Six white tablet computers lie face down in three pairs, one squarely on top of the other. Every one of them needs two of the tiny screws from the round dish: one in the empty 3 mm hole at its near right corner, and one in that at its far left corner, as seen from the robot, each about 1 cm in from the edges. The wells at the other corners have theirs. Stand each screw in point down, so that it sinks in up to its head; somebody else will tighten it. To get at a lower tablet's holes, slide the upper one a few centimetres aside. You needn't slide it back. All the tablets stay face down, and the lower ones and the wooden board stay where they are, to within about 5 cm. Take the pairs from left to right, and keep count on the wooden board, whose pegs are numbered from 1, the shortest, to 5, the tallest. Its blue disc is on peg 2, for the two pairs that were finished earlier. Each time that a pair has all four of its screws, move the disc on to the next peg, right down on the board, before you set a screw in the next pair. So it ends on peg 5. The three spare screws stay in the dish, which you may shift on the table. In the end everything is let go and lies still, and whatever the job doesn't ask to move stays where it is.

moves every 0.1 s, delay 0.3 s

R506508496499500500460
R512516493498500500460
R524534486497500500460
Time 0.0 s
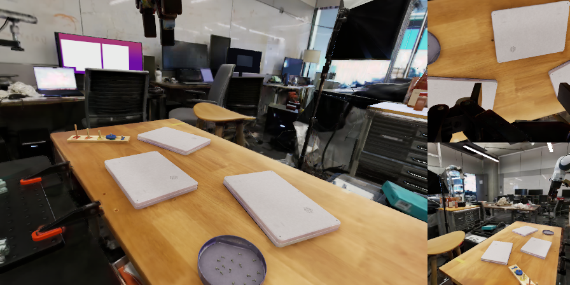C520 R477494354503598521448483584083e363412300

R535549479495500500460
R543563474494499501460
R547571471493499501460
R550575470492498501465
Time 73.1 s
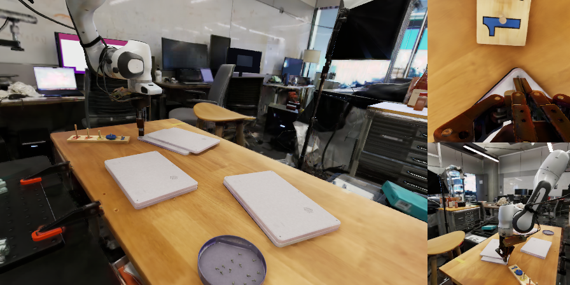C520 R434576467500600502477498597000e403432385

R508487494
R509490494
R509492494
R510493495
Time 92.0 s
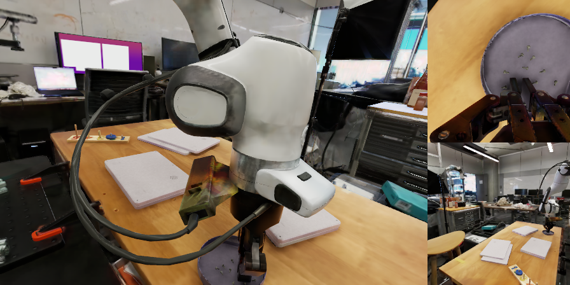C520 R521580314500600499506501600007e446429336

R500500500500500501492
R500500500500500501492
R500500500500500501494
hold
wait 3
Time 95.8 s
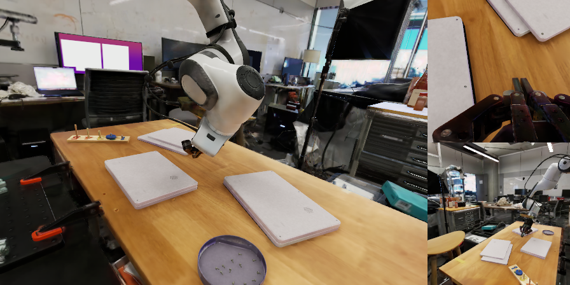C520 R491568415471568567592500540002e440429353

R499509517503514501498
R503508504499509500497
R505508495497506499497
R506507493497504499497
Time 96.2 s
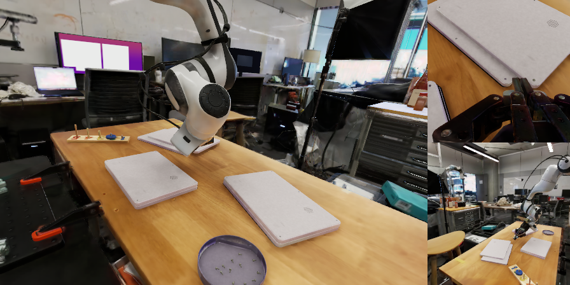C520 R487569430481559579597501523002e441430355

R505506493497504499497
R505506493497504499498
R504505494497503499498
R501504496
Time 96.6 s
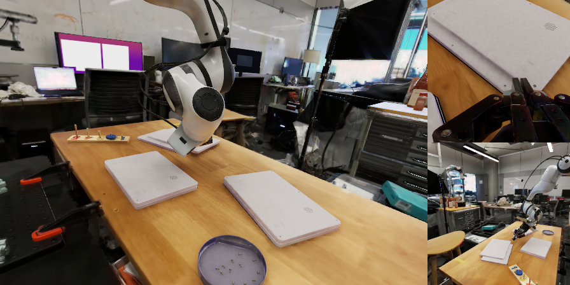C520 R487569432484558580598501519002e441431356

R500502498
hold
hold
hold
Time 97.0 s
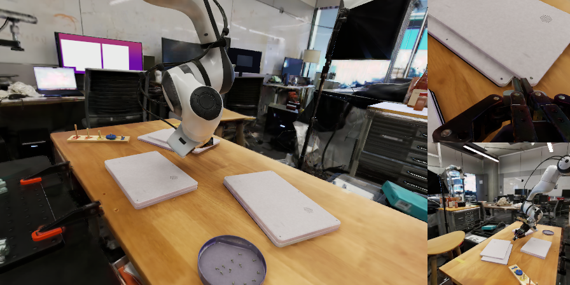C520 R488571430486560578599501516002e441431356

hold
R494501508
R487502516502500500497
R484504520
R483506520
R487508514501499500498
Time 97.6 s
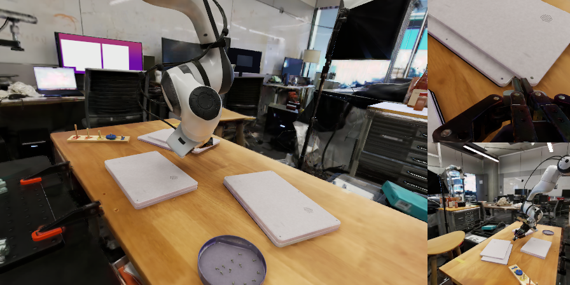C520 R487571431487560579599500516002e441431356

R491508510
R496507505501500500498
R498506503
R499505503502500501498
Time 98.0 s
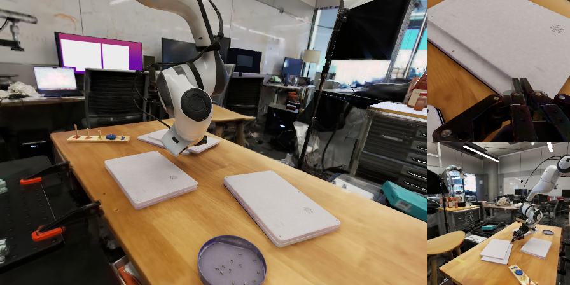C520 R482572436487558580599500516002e441431357

R499504503
R500503503503499501498
R500502503503499501497
R501501503504499501497
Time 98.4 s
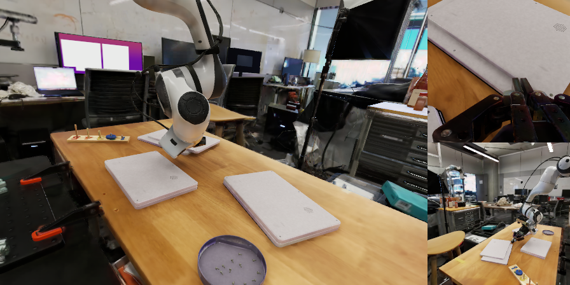C520 R482573436487558581599500516002e441432357

R502501503504499501498
R502501503504500501498
R503502502504500501498
R503502502503500500497
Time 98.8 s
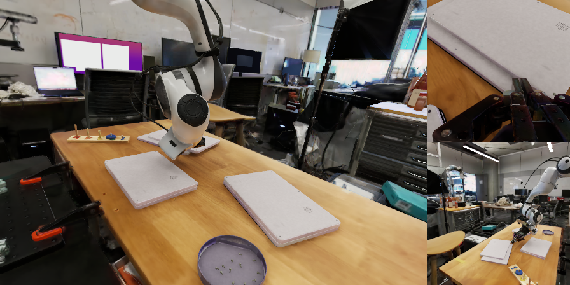C520 R481573436486557581599500516002e442433357

R503502502503500500498
R502502501
R501502501
R500501500502500500497
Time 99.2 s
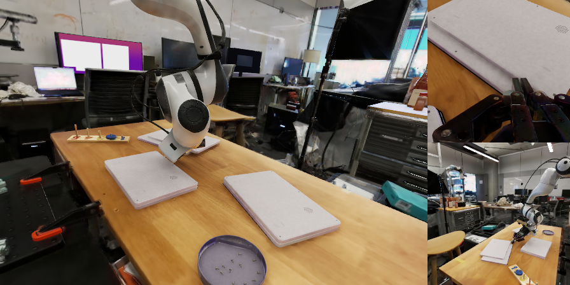C520 R482574437486554583599500516002e443434357

hold
R500500499502500501498
hold
R500501499502500501498
